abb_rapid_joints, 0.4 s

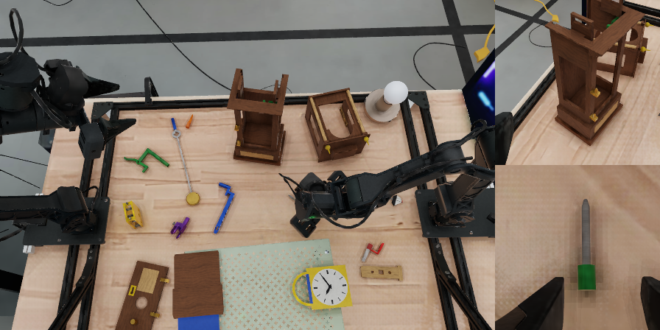R joints 5 97 47 -20 22 44, 37 -124 42, 35 34 -87, 72 -69 1, 35. L joints 27 51 84 -63 -1 0, 105 249 417, 41 -77 -49, -89 -46 0, 80. Camera -287 1 1009, 41 3 -91, -1 -100 -4
T_ROB_R: MoveAbsJ [4.9,96.9,47.2,-20.4,22.1,44.1], vmax, fine, tool0;
T_ROB_R: g_MoveTo 34.5;
T_ROB_L: MoveAbsJ [26.6,51.3,84.4,-62.5,-0.7,-0.5], vmax, fine, tool0;
T_ROB_L: g_MoveTo 79.6;

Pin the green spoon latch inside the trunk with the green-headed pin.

T_ROB_R: MoveAbsJ [6.3,96.9,44.5,-14.7,25.8,44.1], vmax, fine, tool0;
T_ROB_R: g_MoveTo 34.1;
